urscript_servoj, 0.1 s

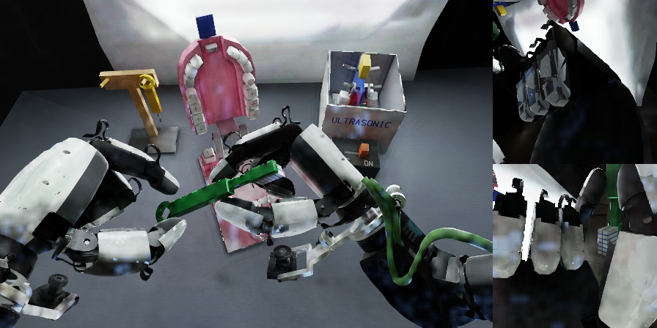R joints -50 -83 62 11 75 -18, 343 77 215, -28 84 46, -96 -20 -21, 14, tips 39 92 67, 40 53 73, 25 72 4, 39 72 -9, 54 69 -26. L joints 62 -35 18 -44 -76 59, 335 131 203, 25 -94 -24, 95 19 23, 26, tips 31 -95 69, 31 -45 69, 17 -69 6, 32 -69 -7, 46 -70 -20. Camera 180 42 485, 59 3 -81, -1 -100 -5
servoj([-0.8732, -1.4414, 1.0799, 0.1984, 1.3058, -0.3058]) # right
rq_move(219) # right
set_thumb([0.039, 0.092, 0.067]) # right
set_index([0.040, 0.053, 0.073]) # right
set_middle([0.025, 0.072, 0.004]) # right
set_ring([0.039, 0.072, -0.009]) # right
set_little([0.054, 0.069, -0.026]) # right
servoj([1.0783, -0.6046, 0.3113, -0.7680, -1.3263, 1.0246]) # left
rq_move(186) # left
set_thumb([0.031, -0.095, 0.069]) # left
set_index([0.031, -0.045, 0.069]) # left
set_middle([0.017, -0.069, 0.006]) # left
set_ring([0.032, -0.069, -0.007]) # left
set_little([0.046, -0.070, -0.020]) # left

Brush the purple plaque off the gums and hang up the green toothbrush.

rq_move(255) # right
servoj([1.0228, -0.6346, 0.3108, -0.8021, -1.2951, 1.0756]) # left
rq_move(194) # left
set_index([0.031, -0.045, 0.070]) # left
